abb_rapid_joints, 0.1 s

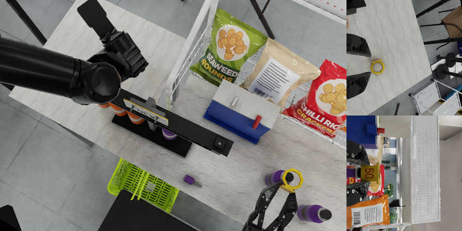R joints 29 -15 16 -94 3 -46 -25, 367 -203 160, 97 -2 25, -2 -100 0, 31. L joints 67 131 43 -119 162 -54 69, 500 362 171, 31 47 -83, 90 -43 10, 33. Camera 208 27 975, 23 12 -96, 46 -89 0
T_ROB_R: MoveAbsJ [28.8,-14.6,16.4,-93.9,3.0,-46.0,-25.1], vmax, fine, tool0;
T_ROB_R: g_MoveTo 31.4;
T_ROB_L: MoveAbsJ [66.7,131.0,43.2,-118.8,162.5,-54.5,68.8], vmax, fine, tool0;
T_ROB_L: g_MoveTo 32.7;

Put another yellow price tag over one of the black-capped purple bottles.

T_ROB_R: MoveAbsJ [27.1,-14.5,17.3,-90.0,3.0,-48.1,-25.5], vmax, fine, tool0;
T_ROB_R: g_MoveTo 25.1;
T_ROB_L: g_MoveTo 32.1;
